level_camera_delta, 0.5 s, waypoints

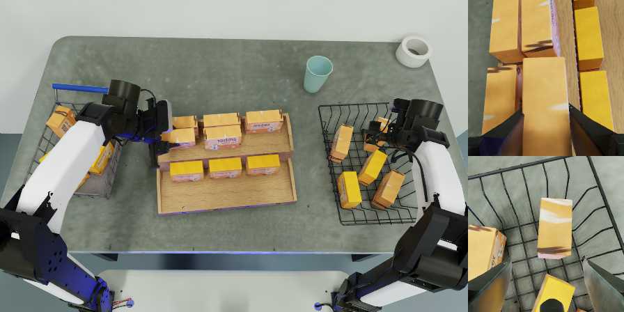R 436 753 426, 13 84 53, 98 -1 -21, 61. L -129 715 389, 55 80 25, 11 22 -97, 33. Camera 883, 3 90 43, 100 -3 0

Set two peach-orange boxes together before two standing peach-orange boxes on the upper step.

R511498504502504500501 L500500500500500500486
